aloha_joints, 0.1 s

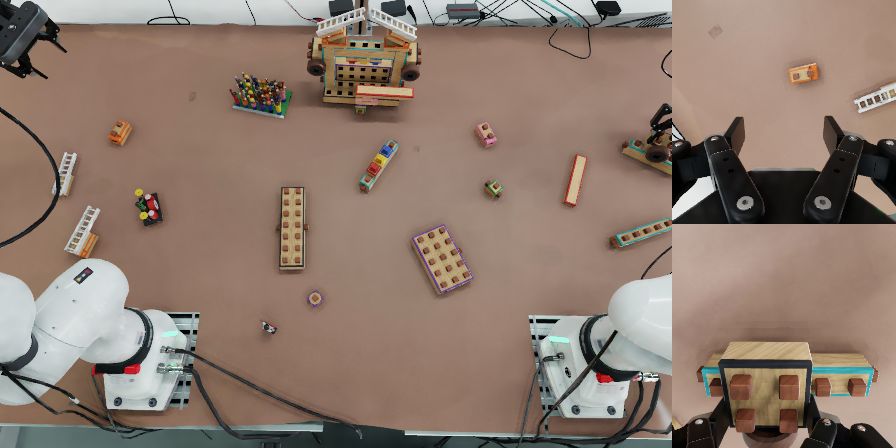R joints -26 48 -5 -77 4 98 -2, 522 -822 63, -39 22 -90, -50 -86 0, 64. L joints 57 7 -37 -110 -4 122 142, 582 707 308, 14 -8 -99, -85 50 -16, 70. Camera -49 58 1044, 33 1 -95, 1 -100 -1
[0.993, 0.123, -0.653, -1.921, -0.064, 2.123, 2.474, 0.79, -0.450, 0.837, -0.096, -1.340, 0.076, 1.716, -0.033, 0.72]

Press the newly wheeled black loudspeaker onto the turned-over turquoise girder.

[0.993, 0.123, -0.653, -1.921, -0.064, 2.123, 2.474, 0.79, -0.455, 0.761, -0.092, -1.492, 0.090, 1.836, -0.035, 0.27]
